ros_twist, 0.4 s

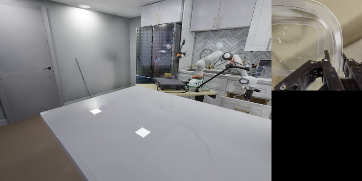R 468 -431 -272, 3 5 -100, 9 -99 -4, 21. Camera -1255 -1826 404, 13 94 -31, 99 -14 0

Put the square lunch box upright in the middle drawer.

twist: {linear: {x: 0.012, y: -0.014, z: -0.191}, angular: {x: -0.03, y: 0.00, z: -0.01}}
gripper: {position: 0.000}
